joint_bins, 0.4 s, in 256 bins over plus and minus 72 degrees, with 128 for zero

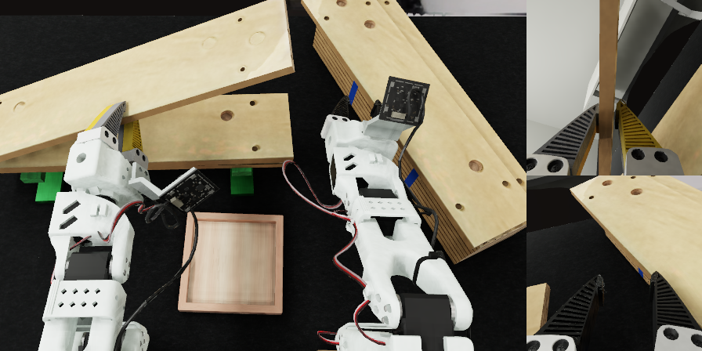R joints 1 -8 48 -17 -96, 291 -132 118, 93 -1 -37, -7 -99 -15, 26. L joints -7 -59 71 -6 -155, 233 118 174, 100 3 -8, -7 -38 -92, 8. Camera -13 -6 573, 43 -3 -90, 0 -100 3

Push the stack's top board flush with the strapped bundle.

131 135 123 130 128 58 165 84 108 194 133 0
